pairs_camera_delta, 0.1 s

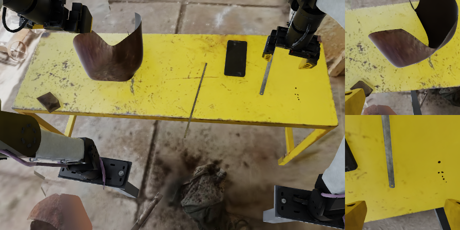R 319 -152 686, 8 43 90, 93 29 -23, 79. L -254 -215 580, 16 -1 99, 98 13 -15, 94. Camera 699, -9 -43 -90

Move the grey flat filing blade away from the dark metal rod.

R: position x=+1 y=+12 z=-13 rotation rx=-1.0 ry=+0.7 rz=-0.3 grip=+1 | L: position x=+0 y=+0 z=+0
